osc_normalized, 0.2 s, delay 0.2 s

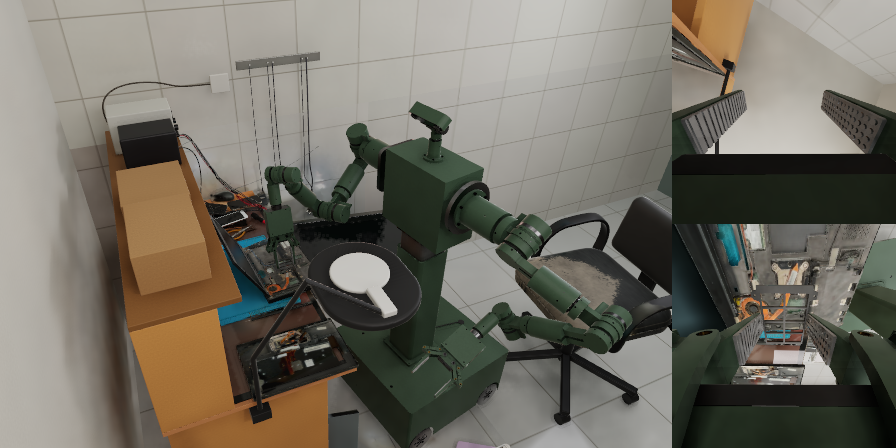R 528 -225 109, 4 26 -97, -98 18 0, 54. L 451 449 67, 94 3 -34, -13 95 -29, 85. Base. Camera 1200 1100 1293, -46 -68 -56, -83 56 0

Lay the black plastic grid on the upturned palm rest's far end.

[0.000, 0.000, 0.000, 0.000, 0.000, 0.000, -0.16, 0.000, 0.000, 0.000, 0.000, 0.000, 0.000, -1.00, 0.038, 0.044, 0.033]
